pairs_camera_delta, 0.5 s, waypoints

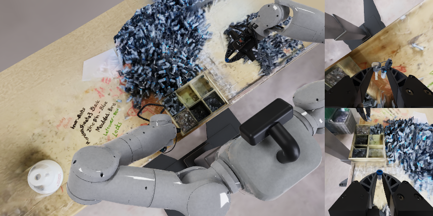R 282 -208 1115, -44 48 76, -56 -81 18, 10. L -4 98 1144, 0 8 100, -100 5 -1, 39. Camera 1176, -1 -22 -98

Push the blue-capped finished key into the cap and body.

R: position x=+0 y=+0 z=+0 grip=-10 | L: position x=+79 y=-33 z=-46 rotation rx=-0.2 ry=+27.1 rz=-20.7 grip=-39
